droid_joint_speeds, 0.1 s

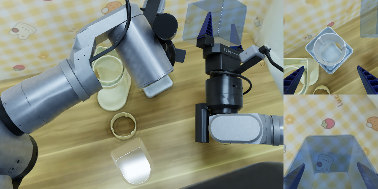R joints -36 -56 67 -113 55 91 56, 495 -307 293, 90 -37 21, -19 -79 -59, 96. L joints -96 27 -65 -81 64 73 42, 484 -110 274, 46 -29 -84, -53 -85 0, 103. Camera 155 24 867, 34 -11 -93, -31 -95 0

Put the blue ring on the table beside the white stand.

[0.01, 0.01, -0.01, 0.01, 0.02, -0.01, 0.00, 0.24, 0.00, 0.01, -0.01, -0.01, -0.01, 0.03, -0.03, 0.00]
